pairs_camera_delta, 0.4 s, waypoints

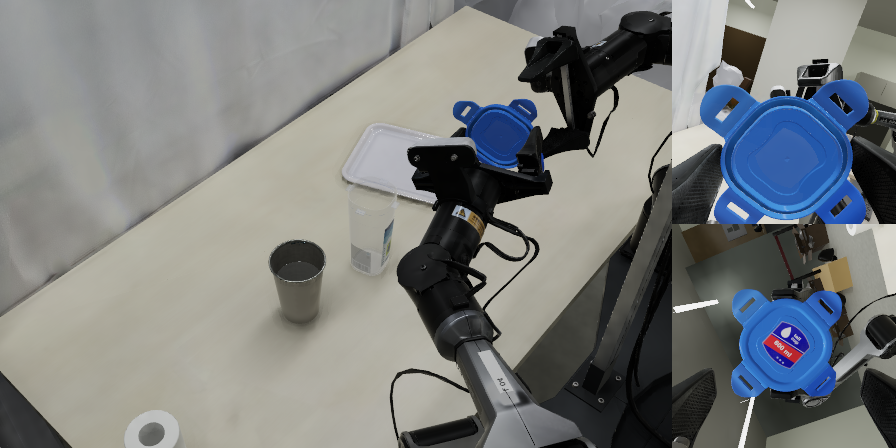R 250 -137 907, -75 52 -42, 28 81 51, 99. L 194 -101 875, 43 -73 53, 82 6 -58, 87. Camera 964, -1 -69 -72

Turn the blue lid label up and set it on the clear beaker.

R: position x=-52 y=+32 z=-20 rotation rx=-0.9 ry=+1.6 rz=-0.7 | L: grip=-41
